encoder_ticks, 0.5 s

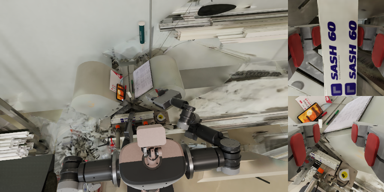R joints -43 113 -153 122 -2 -122 -138, 517 -70 390, 70 37 -62, 47 -88 0, 70. L joints -82 -96 156 -61 94 53 -23, 535 92 36, 91 -20 -35, -36 2 -93, 51. Camera -197 33 1428, 56 -3 -83, -10 -99 -3
1554,3328,302,3440,2023,658,474,70,1120,959,3819,1351,3121,2647,1781,51

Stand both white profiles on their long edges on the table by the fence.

1554,3328,302,3440,2023,658,474,69,1057,891,3752,1647,3388,2703,1490,50
